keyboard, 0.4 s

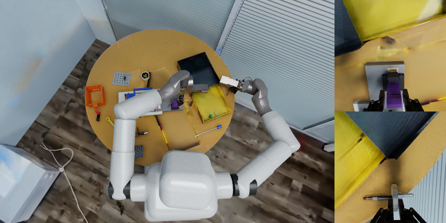R 423 1173 558, -9 89 45, 37 -38 84, 10. L 78 1116 439, 0 100 0, 10 0 -100, 33. Camera 1227, 0 95 31, 100 0 0

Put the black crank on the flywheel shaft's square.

R> a15 r52 w1 k1 q1 j1 x10 L> a51 r62 s2 i5 q3 l4
